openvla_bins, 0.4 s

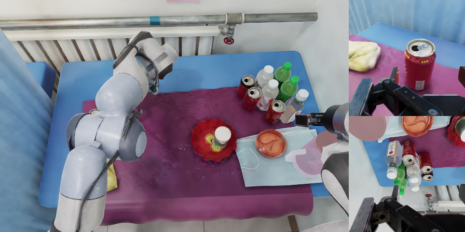R 403 5 818, 0 -4 100, -100 4 0, 88. L -267 -46 1166, -77 62 16, -53 -76 38, 88. Camera 1142, -2 -45 -89

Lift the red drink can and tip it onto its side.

128 128 128 128 128 128 254 128 128 128 128 128 128 254
